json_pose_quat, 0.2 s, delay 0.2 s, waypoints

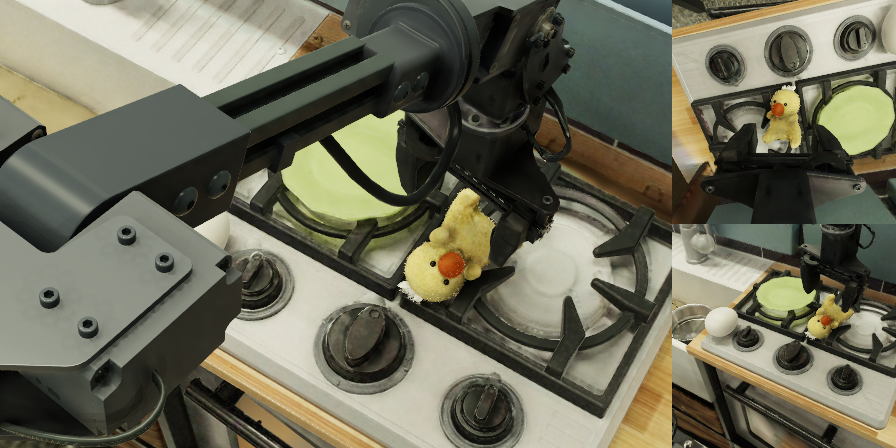R 316 -38 81, 2 1 -100, 22 98 2, 56. Camera -3 -145 590, 45 27 -85, 51 -86 0
{"arm": {"position": [0.316, -0.038, 0.081], "rotation": [0.010, 0.110, 0.994, 0.006], "gripper": 0.056}}

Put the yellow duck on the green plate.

{"arm": {"position": [0.314, -0.036, 0.070], "rotation": [0.006, 0.104, 0.994, 0.008]}}
